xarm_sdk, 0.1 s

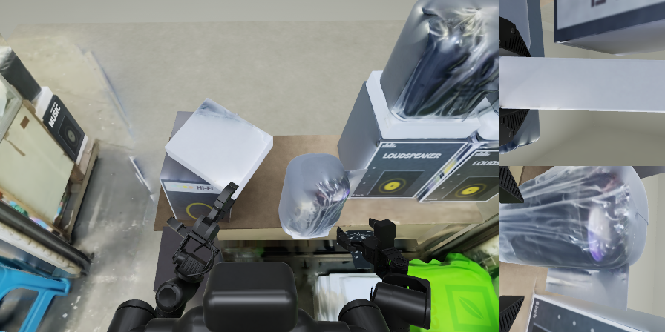R 373 -346 281, 78 22 -59, 27 -96 -2, 108. L 424 43 431, 84 -54 9, -11 -2 99, 59. Camera -11 -11 1258, 53 1 -85, 0 -100 -1
right.set_servo_cartesian([372.7, -345.9, 281.4, -178.4, -53.8, 14.1])
right.set_gripper_position(850)
left.set_servo_cartesian([423.6, 43.2, 430.5, 85.1, -4.5, 57.8])
left.set_gripper_position(463)

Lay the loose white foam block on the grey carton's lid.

left.set_servo_cartesian([456.5, 33.4, 443.4, 85.5, -3.1, 63.9])
left.set_gripper_position(316)
